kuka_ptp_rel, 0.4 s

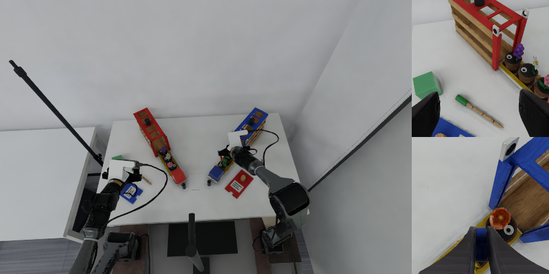R joints 25 92 -54 -32 20 43, 388 -160 128, 65 9 -76, 14 -99 1, 8. L joints -6 44 -33 0 28 0, 257 278 226, 82 -4 -57, -9 -99 -6, 70. Camera -150 -37 1032, 56 -1 -83, -4 -100 -2

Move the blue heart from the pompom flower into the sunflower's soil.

R: PTP_REL {A1 0.19, A2 -0.19, A3 0.36, A4 -1.89, A5 -0.83, A6 1.48}
R: GRIP(21.7)
L: GRIP(69.6)
